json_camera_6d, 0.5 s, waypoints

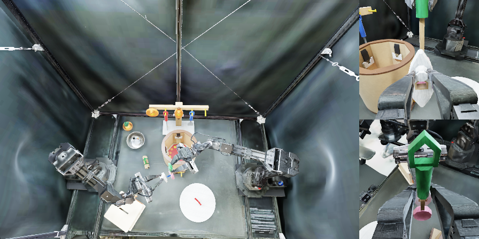R -38 232 909, -81 57 15, -48 -78 39, 18. L -98 296 975, 87 -39 29, 48 78 -40, 16. Camera 1252, 1 -44 -90
{"right": {"position": [-0.038, 0.232, 0.909], "rotation": [-0.345, -0.242, -0.907, -0.481, -0.784, 0.393], "gripper": 0.018}, "left": {"position": [-0.098, 0.296, 0.975], "rotation": [0.074, -0.491, -0.868, 0.480, 0.781, -0.400], "gripper": 0.016}}

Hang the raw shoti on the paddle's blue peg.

{"right": {"position": [-0.038, 0.232, 0.908], "rotation": [-0.343, -0.241, -0.908, -0.482, -0.785, 0.390], "gripper": 0.000}, "left": {"position": [-0.096, 0.298, 0.977], "rotation": [0.077, -0.480, -0.874, 0.476, 0.788, -0.390], "gripper": 0.000}}
